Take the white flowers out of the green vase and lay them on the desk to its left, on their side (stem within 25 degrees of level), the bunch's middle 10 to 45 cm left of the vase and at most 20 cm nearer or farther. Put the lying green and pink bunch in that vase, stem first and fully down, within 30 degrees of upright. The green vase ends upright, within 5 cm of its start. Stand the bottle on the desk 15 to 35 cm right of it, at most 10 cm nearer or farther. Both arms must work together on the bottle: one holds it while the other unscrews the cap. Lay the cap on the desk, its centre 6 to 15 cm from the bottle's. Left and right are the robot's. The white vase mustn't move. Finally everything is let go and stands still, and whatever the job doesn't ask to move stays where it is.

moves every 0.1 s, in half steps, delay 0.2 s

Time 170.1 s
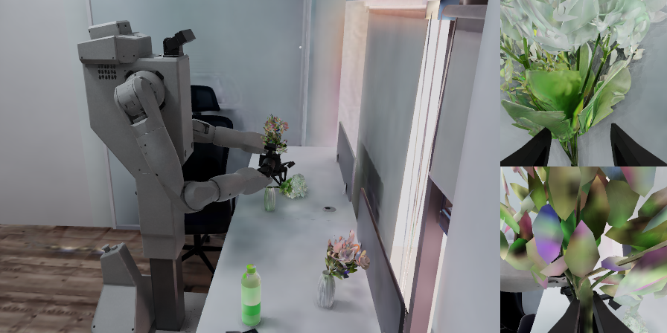C520 R529666767527477594596514476009e437670640 L543721821530594482447500415053e418656824

L419434493482512484506
L405454479478518480500e381490514
L400466469473520477500e375494502
L395468466471520475500e372498491
L414478474478516482500e398498490
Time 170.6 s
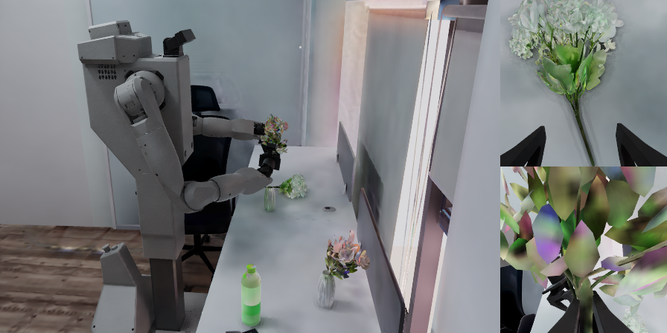C520 R529666767527477594596514476009e437670640 L533707821540587470441499419058e403651830

L417474479478514480500e402498485
L419476477478514480500
L439492481484510488500
L441492481484510488500
L441476481482512482500
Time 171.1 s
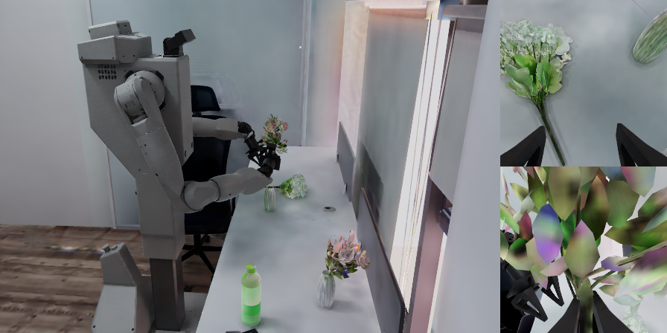C520 R529666767527477594596514476009e437670640 L516700816548572451431497428058e384651827

L452478483484508486500
L446490486486508487500
L444484482484510486500
L450484482484510488500
L455490491487506491500
